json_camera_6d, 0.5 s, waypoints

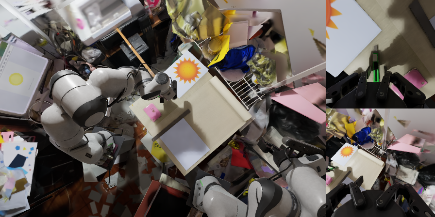R 479 151 723, 19 -31 93, 94 34 -7, 88. L -8 -88 1158, 0 19 98, 0 98 -19, 46. Camera 1142, 0 -16 -99
{"right": {"position": [0.479, 0.151, 0.723], "rotation": [0.298, -0.885, -0.357, 0.936, 0.345, -0.073], "gripper": 0.088}, "left": {"position": [-0.008, -0.088, 1.158], "rotation": [1.000, 0.005, 0.003, -0.004, 0.982, -0.188], "gripper": 0.046}}

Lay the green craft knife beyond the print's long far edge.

{"right": {"position": [0.479, 0.151, 0.723], "rotation": [0.298, -0.885, -0.357, 0.936, 0.345, -0.073], "gripper": 0.088}, "left": {"position": [-0.008, -0.089, 1.157], "rotation": [1.000, 0.003, 0.001, -0.003, 0.982, -0.189], "gripper": 0.006}}
